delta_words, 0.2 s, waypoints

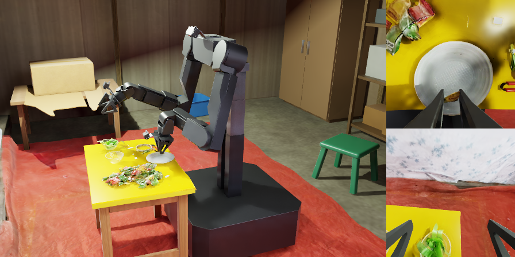R -469 585 1907, -82 53 -24, -35 -13 93, 99. L -158 750 1734, -20 98 7, -44 -15 88, 20. Base. Camera 807, 0 34 94, 100 0 0

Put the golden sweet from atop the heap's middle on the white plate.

R right 0 tipaway 0 L down 12 near 2 ccw 1 tipright 2 close 5 B500500500
